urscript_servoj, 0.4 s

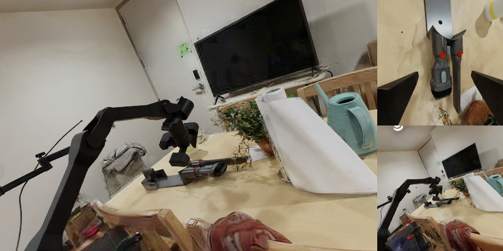R joints 16 141 122 -50 -19 -99, 527 204 139, 25 41 -88, 82 38 42, 86. Camera 156 -549 437, 47 86 -22, 76 -52 -39
servoj([0.2712, 2.4560, 2.1354, -0.8667, -0.3301, -1.7272])
rq_move(0)

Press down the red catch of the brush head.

servoj([0.2753, 2.4915, 2.1725, -0.8792, -0.3417, -1.7774])
